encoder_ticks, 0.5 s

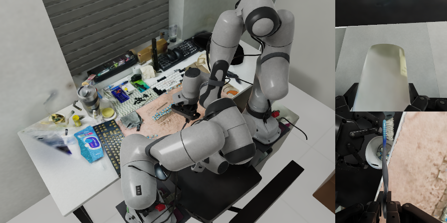R joints 48 10 0 -164 2 174 -65, 236 -107 53, 0 1 -100, 95 32 0, 9. L joints -119 60 26 -126 79 145 0, 194 -42 -80, 84 -7 -54, 8 100 0, 80. Camera -364 530 1176, 49 -40 -77, -63 -78 0
2590,2167,2046,183,2075,4033,1313,9,692,2735,2349,612,2952,3700,2047,80

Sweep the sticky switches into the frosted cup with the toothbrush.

2711,2165,2006,256,2091,3951,1663,0,693,2735,2348,613,2950,3700,2050,39
